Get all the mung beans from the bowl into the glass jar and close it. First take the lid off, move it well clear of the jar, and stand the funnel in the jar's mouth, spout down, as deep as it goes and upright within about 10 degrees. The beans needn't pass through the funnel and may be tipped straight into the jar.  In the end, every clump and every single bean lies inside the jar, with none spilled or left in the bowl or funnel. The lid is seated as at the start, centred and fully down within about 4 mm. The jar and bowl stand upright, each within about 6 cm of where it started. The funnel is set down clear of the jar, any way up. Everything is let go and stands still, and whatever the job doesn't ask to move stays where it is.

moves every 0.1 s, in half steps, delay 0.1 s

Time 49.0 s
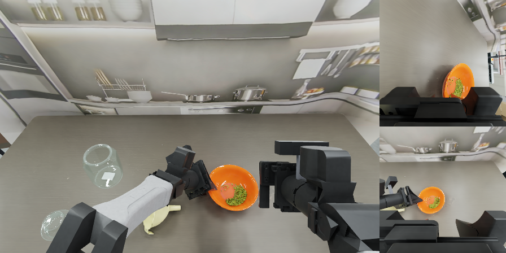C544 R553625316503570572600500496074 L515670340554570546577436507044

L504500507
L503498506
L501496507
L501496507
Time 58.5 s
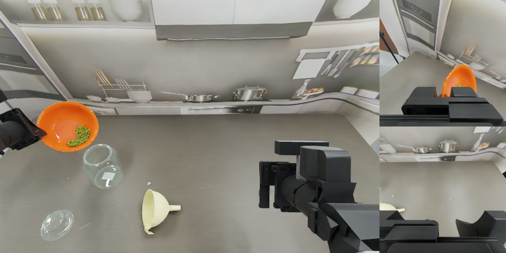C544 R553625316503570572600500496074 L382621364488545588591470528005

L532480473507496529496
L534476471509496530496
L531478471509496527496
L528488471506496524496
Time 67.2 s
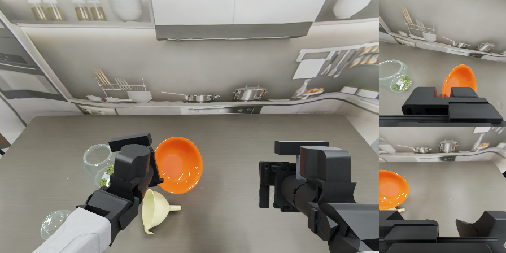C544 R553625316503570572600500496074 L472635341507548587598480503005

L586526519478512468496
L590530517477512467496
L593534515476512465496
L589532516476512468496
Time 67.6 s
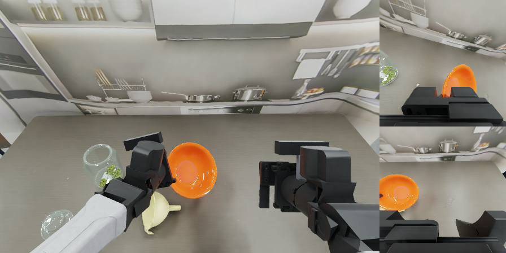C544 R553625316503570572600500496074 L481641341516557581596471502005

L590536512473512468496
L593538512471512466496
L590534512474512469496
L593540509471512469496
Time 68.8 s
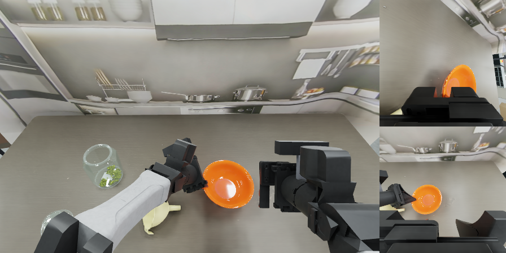C544 R553625316503570572600500496074 L511662341545574550584445506005

L531520510493504487496
L527518511495502488496
L524520511496502490496
L522524509495502491496
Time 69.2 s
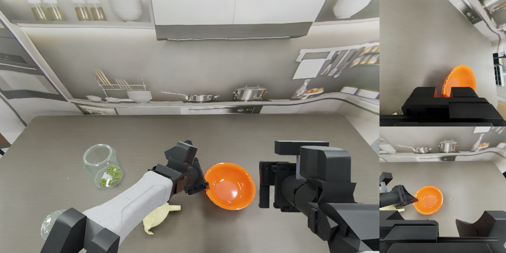C544 R553625316503570572600500496074 L513665341547573549582444506005

L518530505493502493496
L518532502493502493496
L518532502493502493496
L516532499492502494496
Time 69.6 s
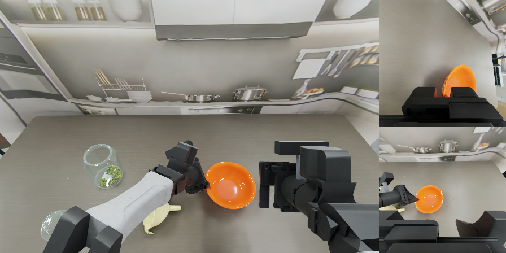C544 R553625316503570572600500496074 L513666342547572550582443505005

L514534495490502495496
L514532495490502495496
L514530495492502494496
L513530496492502494496
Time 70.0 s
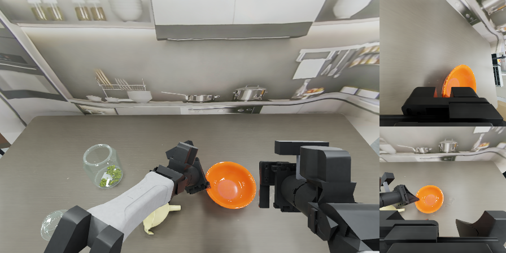C544 R553625316503570572600500496074 L514666342548572550582443505005

L512530495490502495496
L509528492489502497496
L507516496493500496496
L504500502
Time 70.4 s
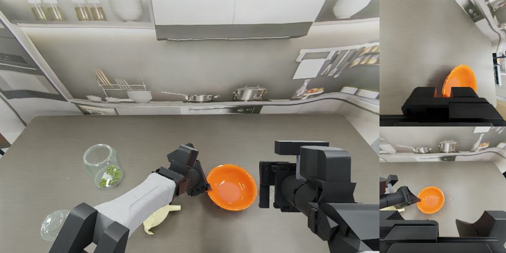C544 R553625316503570572600500496074 L515670342549573547581441507005

hold
hold
L498498504
L498498504
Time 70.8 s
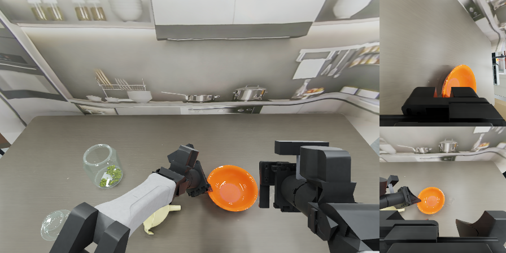C544 R553625316503570572600500496074 L515670341550573546580440507005

L498500504
L498500504
L498500504
L498498504
L498498504
L498498504501500501540
L498498504501500501540
L497500503501500501532
L497500500501500501510
hold
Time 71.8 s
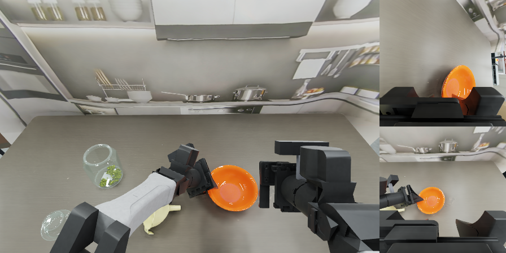C544 R553625316503570572600500496074 L516670342551572547580440507046

hold
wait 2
L493496496
L490490493
L479476481
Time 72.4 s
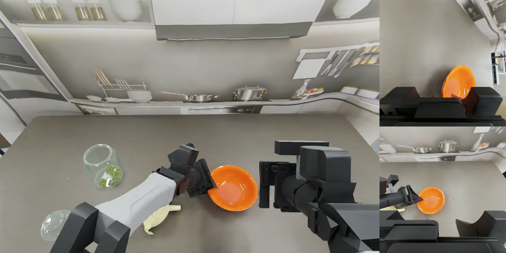C544 R553625316503570572600500496074 L516670342551572547580440506045

L470460471
L458436455
L449412449503498500500
L440396441511494500530
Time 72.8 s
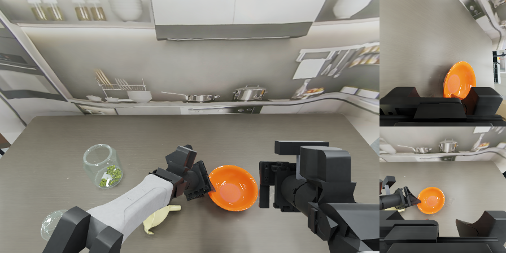C544 R553625316503570572600500496074 L513667337549574545581442507045

L436396434514492503530
L422406425518488508517
L409416423521482513500
L403440431521478516500
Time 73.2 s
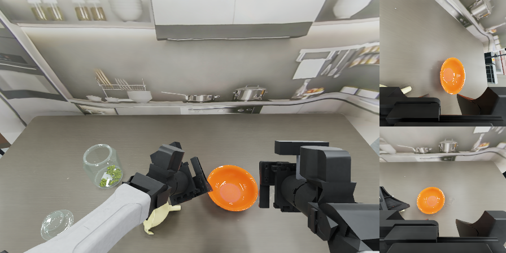C544 R553625316503570572600500496074 L504650327548570553581441504075

L403458446521478519500
L403476454519478520500
L398492458516478520500
L395500461515478522500
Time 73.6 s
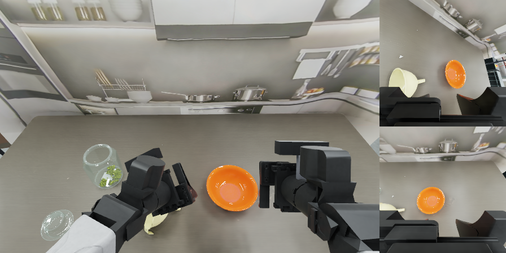C544 R553625316503570572600500496074 L491641319538566565584446505075

L394500462515478522500
L423502473511484517500
L424508475511486517500
L416516472509484519500
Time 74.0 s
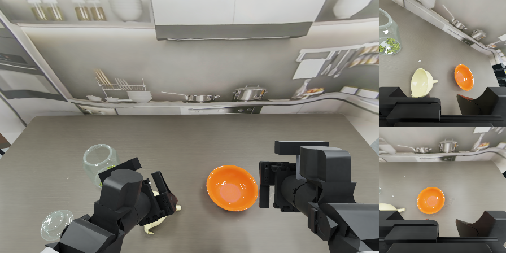C544 R553625316503570572600500496074 L479639315527563573588452508075

L399520468511482520500
L423512476508486514500
L424514477508488514500
L422522475508488517500
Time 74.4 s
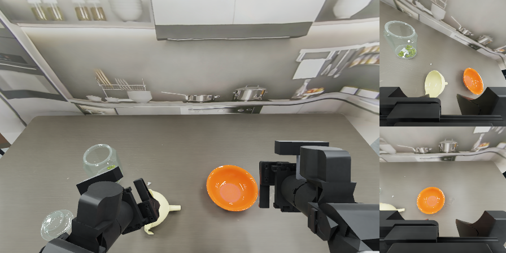C544 R553625316503570572600500496074 L467640312516560578590459512075

L406528470508484520500
L430522475505488517500
L430522478504488516500
L423528476505488517500
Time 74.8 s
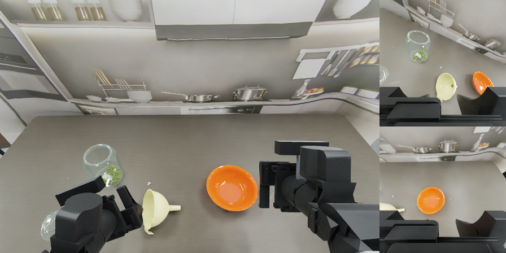C544 R553625316503570572600500496074 L455642310506557582592465517075

L408534471505486520500
L433528475501490516500
L436528475501492516500
L429530476502490517500
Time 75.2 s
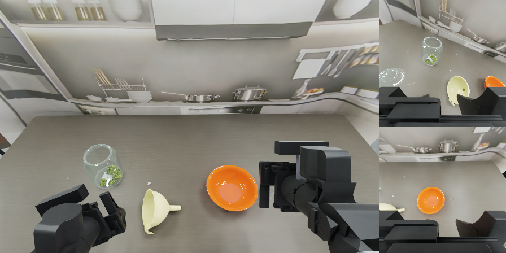C544 R553625316503570572600500496074 L443644309496554584593472523075

L416538472502488517500
L443534474499494514500
L444534475498494513500
L440534477499494514500
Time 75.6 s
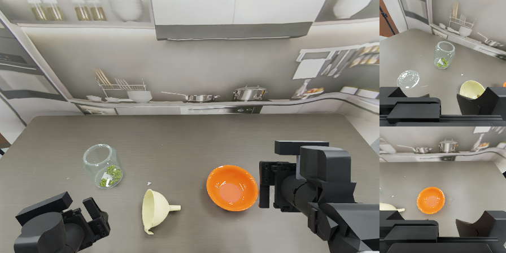C544 R553625316503570572600500496074 L431647307485551585593478530075

L423540473499490517500
L451536474498496513500
L451538474495496513500
L444538478498496513500
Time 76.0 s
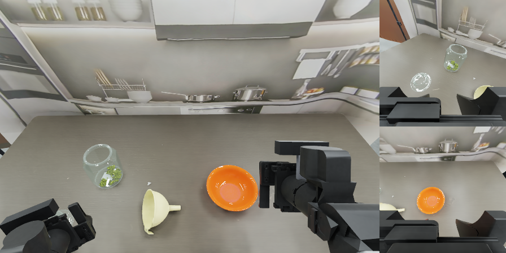C544 R553625316503570572600500496074 L419650306474547584592486536075

L433542475497492514500
L454548474493496510500
L467548476490498507500
L470542479493498507500
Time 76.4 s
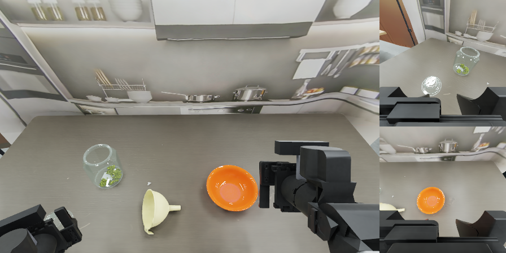C544 R553625316503570572600500496074 L407652305465543583590492542075

L470540479493498507500
L477538478493498504500
L484536480493500501500
L489534483493500501500
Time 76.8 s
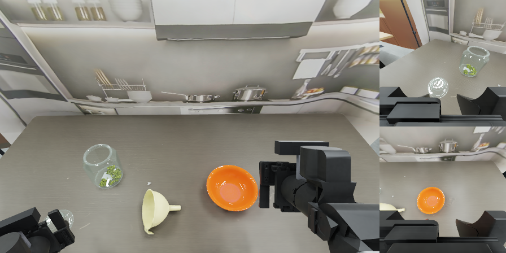C544 R553625316503570572600500496074 L401654304460541582589497545075

L498532483494502500500
L499532482494502500500
L495530483
L492532483494500500500
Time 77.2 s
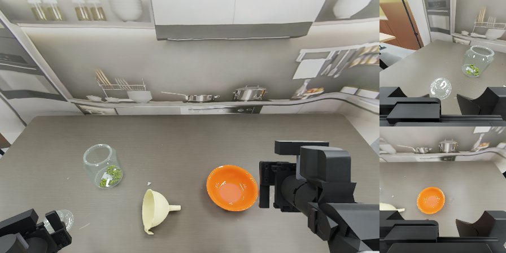C544 R553625316503570572600500496074 L399655304458540581589499546075

L495532483
L501530483494500497500
L506528483494500497500
L508526485494502497500
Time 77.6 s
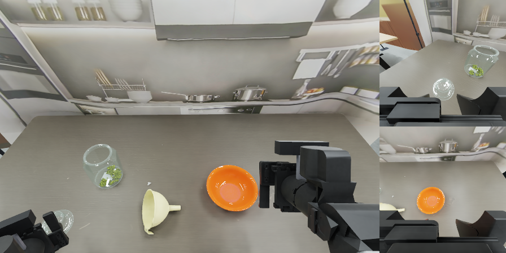C544 R553625316503570572600500496074 L396655303457540581588500547075

L508526485494502497500
L508524485494502497500
L508524485496502496500
L508518488
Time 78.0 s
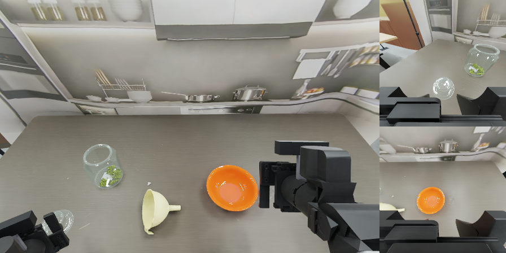C544 R553625316503570572600500496074 L397657303457541580588501547075

L506508495
L504500499
hold
hold
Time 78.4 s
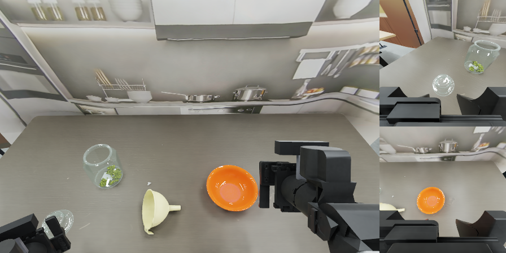C544 R553625316503570572600500496074 L397659302458543580589500546075

hold
hold
hold
hold
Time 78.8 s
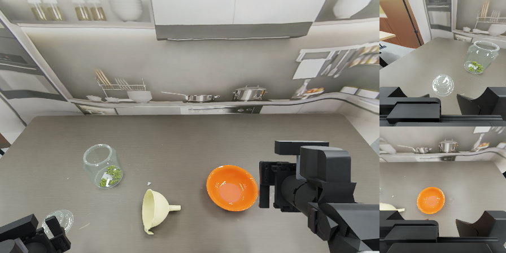C544 R553625316503570572600500496074 L397659302458542580589500546075

hold
L497504506
L494508508
L488520522
L482534533
L479544542
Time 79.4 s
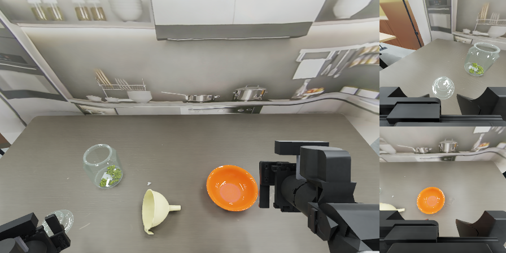C544 R553625316503570572600500496074 L396659304458541581589500546075

L476538547
L477518543
L476502547
L476492550506500503500
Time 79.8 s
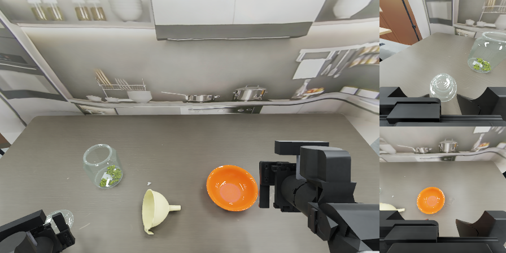C544 R553625316503570572600500496074 L394669307459545579589500546075

L474492549
L479494542
L482492539
L482490536
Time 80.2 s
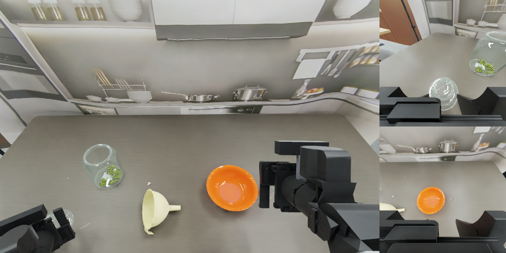C544 R553625316503570572600500496074 L392670311459545579589500546075

L482490536
L482490536
L483490535
L485490533
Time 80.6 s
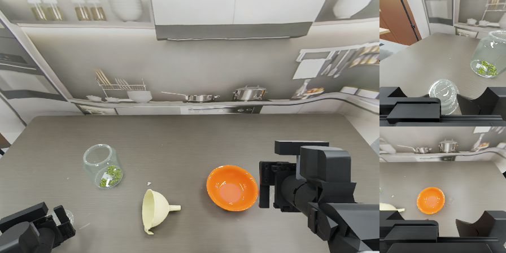C544 R553625316503570572600500496074 L391671313459545579589500546075

L485486531
L488486528
L488484525
L489486524
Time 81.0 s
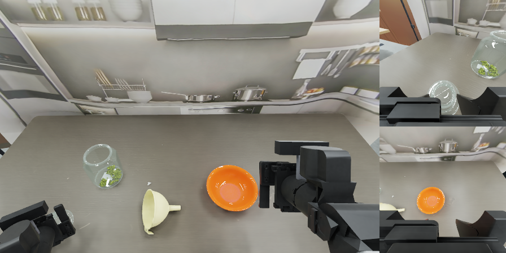C544 R553625316503570572600500496074 L391672314459545579589500546075

L489486524
L489486524
L491488519
L495492513
L500498506
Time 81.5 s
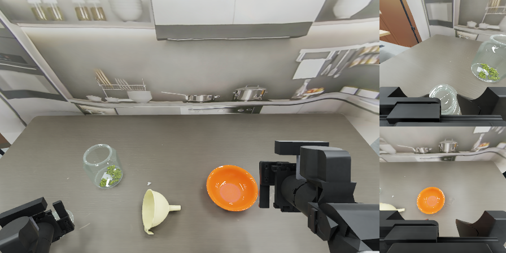C544 R553625316503570572600500496074 L389670317458543580589500546075

hold
hold
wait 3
L500500500500498500460
L500500500500500500460
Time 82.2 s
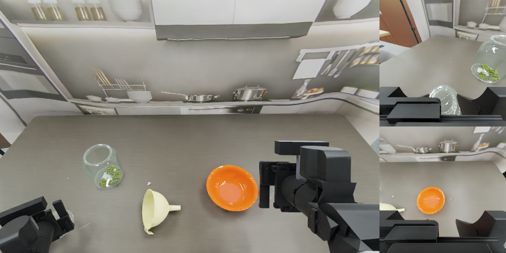C544 R553625316503570572600500496074 L389670317458543580589500546068

L500500500500500500460
L500500500500500500460
L500500500500500500460
L500500500500500500460
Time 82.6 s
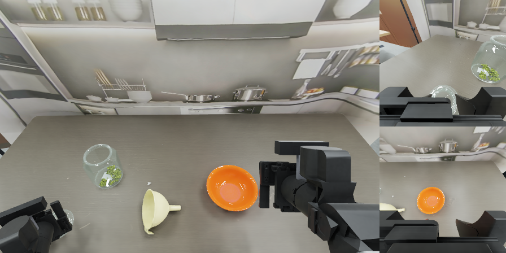C544 R553625316503570572600500496074 L389670317458543580589500546060

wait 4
L500494500
L499490501503500500490
L498474504506500503490
L497460506510500505490
L501432513512502508490
L506406521515504508490
L520376539514508506490
L532358552511512506490
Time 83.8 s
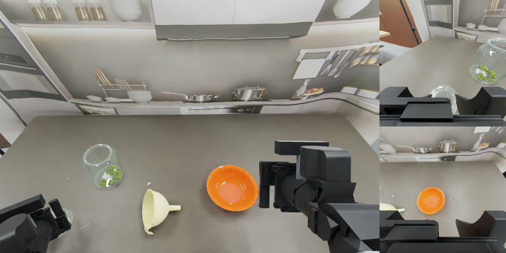C544 R553625316503570572600500496074 L390665318459543580589500545060

L545348560508516503490
L547344563506516503490
L554350564503516503490
L560356567501518501490
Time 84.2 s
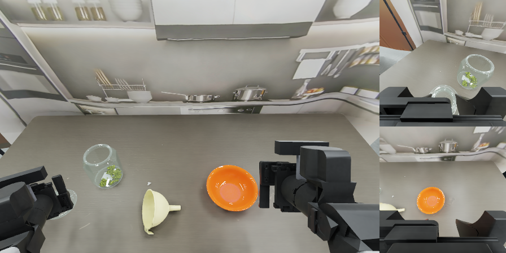C544 R553625316503570572600500496074 L398647327468548582593500536060

L559380566501518501490
L553408563500516500490
L549446553493514498490
L536474532493510498490
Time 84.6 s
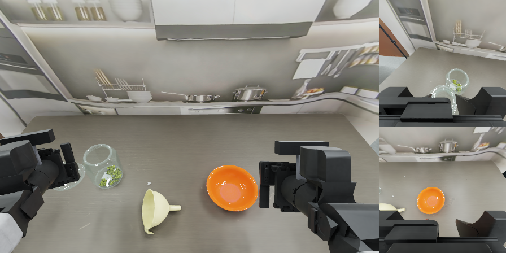C544 R553625316503570572600500496074 L408629337478550584597500526060

L531476531496510498490
L529476528497508500490
L531474531497510500490
L530476527499510501490
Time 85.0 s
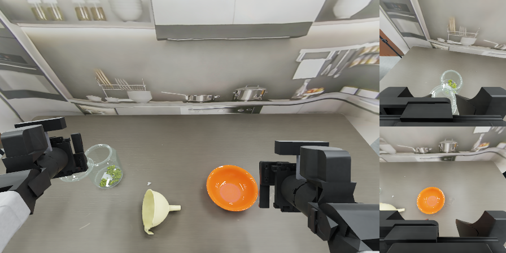C544 R553625316503570572600500496074 L413627342483555582598500521060

L525480521500508500490
L521482516500506500490
L515486510
L515486510500504500490
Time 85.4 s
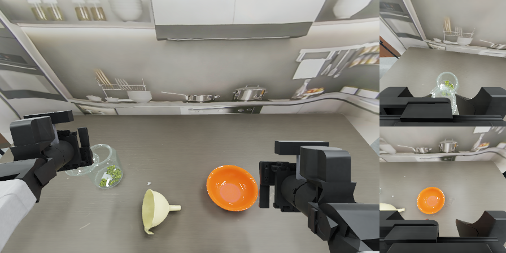C544 R553625316503570572600500496074 L416626346486556581598500518060

L517486512500506500490
L519486515500506500490
L519486515499506501490
L515488510
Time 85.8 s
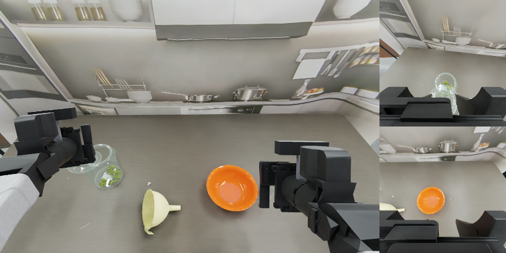C544 R553625316503570572600500496074 L417626347487557581599500516060

L511488506
L507488502
L506488500
L506488500
L507488502
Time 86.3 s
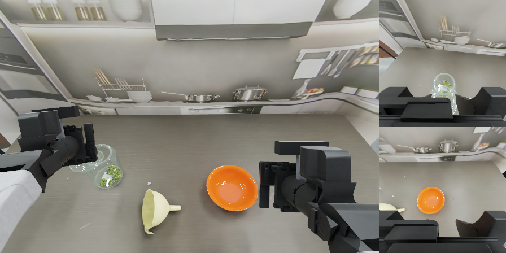C544 R553625316503570572600500496074 L418626348488558580599500515060

L504488502
L503492500
L500496500
hold
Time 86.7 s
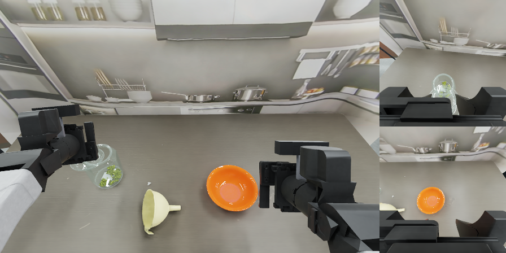C544 R553625316503570572600500496074 L419624348488558581599500515060

hold
L500500503
L498502510
L498510524
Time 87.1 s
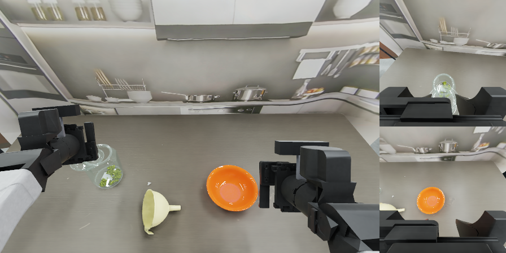C544 R553625316503570572600500496074 L419625348488558581599500514060

L496520537
L495534548496500498490
L494536549
L496528539
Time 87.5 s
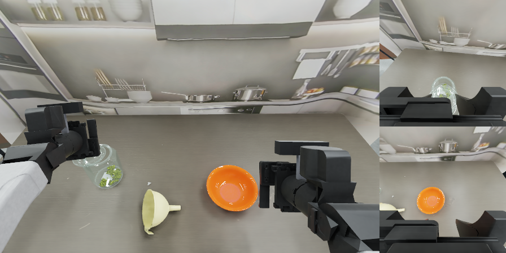C544 R553625316503570572600500496074 L418627354488558580599500514060

L498522530
L496516528
L498516527
L498516521
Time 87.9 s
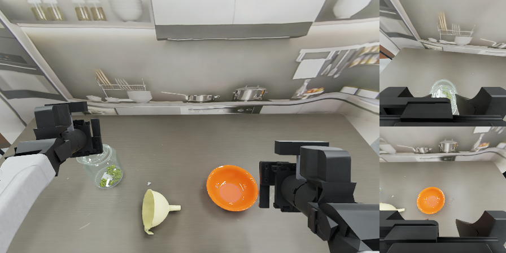C544 R553625316503570572600500496074 L418630358489559580599500514060

L497518517
L498518515
L498518515
L498518513
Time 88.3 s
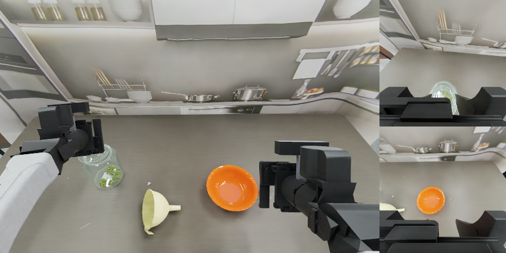C544 R553625316503570572600500496074 L417632360489559580599500514060

L498520510
L498520510
L500516508
L500514506
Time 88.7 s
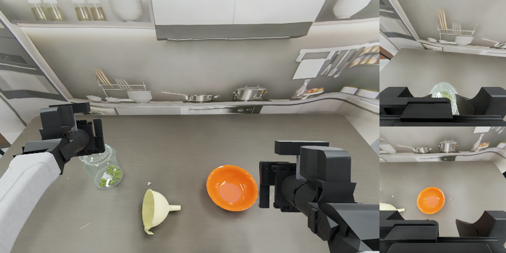C544 R553625316503570572600500496074 L417634362489559580599500514060

L500512506
L500510506
L500510506
L500510503
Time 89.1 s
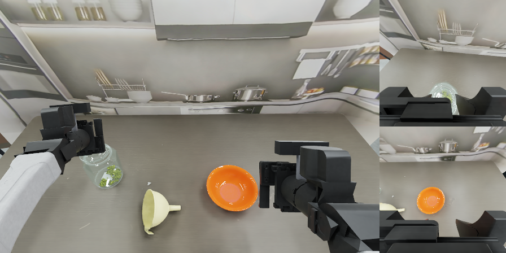C544 R553625316503570572600500496074 L417634362489558580599500514060

L500508500
L500504500
hold
L501504499
L500504497
L501504499
L500504497
L500504497
L500504497
L500504497
L500504497
L500504500
L500506503
L498506507500500500490
L498506510503500500490
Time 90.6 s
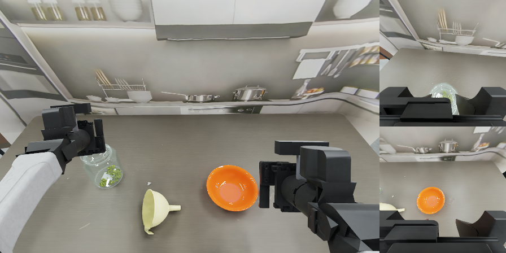C544 R553625316503570572600500496074 L417635363489559580599500514060

L498506513508502500490
L498506507513500502490
L500518494513500502490
L502520485513500502490
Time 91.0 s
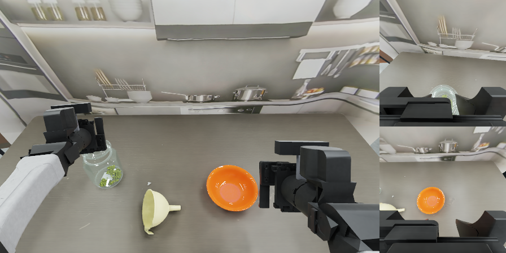C544 R553625316503570572600500496074 L417634366488553584599500514060

L502522476510500502490
L504524475507500502490
L502524476503500500490
L504524477500500500490
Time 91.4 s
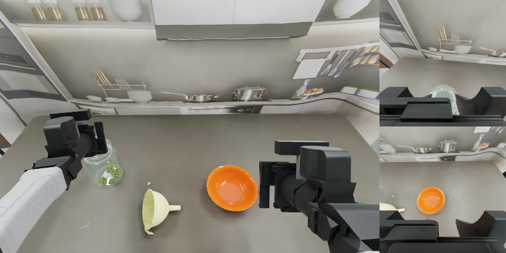C544 R553625316503570572600500496074 L417635367487541590599500514060

L502524479
L502524479493500498490
L502522479492500500490
L502522482492500500490
